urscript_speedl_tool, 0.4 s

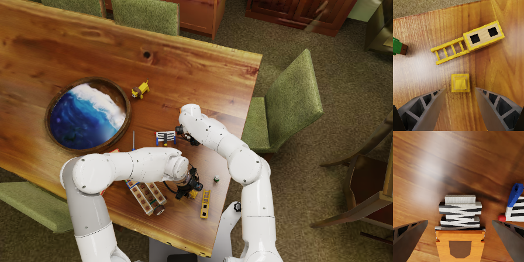R -32 1223 543, -3 97 25, -99 0 -12, 81. L -32 1215 258, 23 97 -12, -47 0 -88, 37. Camera 1285, -1 91 41, 100 1 0

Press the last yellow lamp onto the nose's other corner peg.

speedl(in_tool([0.000, 0.000, 0.000, 0.00, 0.00, 0.00]), a=5) # right
rq_move(0) # right
speedl(in_tool([-0.008, -0.003, 0.084, 0.00, 0.00, 0.00]), a=5) # left
rq_move(148) # left
